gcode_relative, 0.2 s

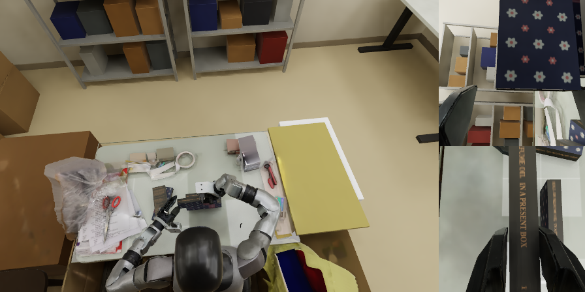R 275 2 149, -3 57 -82, 100 3 -2, 23. L 276 117 133, 78 -62 -9, -13 -2 -99, 80. Camera -89 -46 1124, 54 -4 -84, -9 -100 -2

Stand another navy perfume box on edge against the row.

T1 G91 G1 X-3.5 Y-2.4 Z-3.4 A0.1 B0.5 C-0.4 S11.1
T2 G91 G1 X-2.2 Y8.9 Z-3.2 A-1.5 B5.3 C0.4 S81.4
